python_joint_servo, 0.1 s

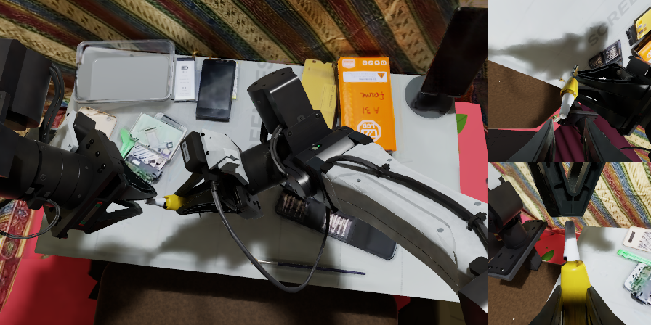R joints 34 106 58 -7 -68 -41, 228 90 124, -34 89 -30, 94 29 -19, 20. L joints -6 79 69 -78 32 -45, 220 137 182, -2 -53 -85, 63 -67 40, 26. Camera 126 7 663, 28 1 -96, 1 -100 -1
right.servo_j([0.588, 1.846, 1.012, -0.129, -1.191, -0.720])
right.gripper.move(0.020)
left.servo_j([-0.102, 1.379, 1.206, -1.359, 0.563, -0.785])
left.gripper.move(0.026)

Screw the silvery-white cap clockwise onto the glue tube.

right.gripper.move(0.013)
left.servo_j([-0.102, 1.379, 1.206, -1.358, 0.565, -0.786])
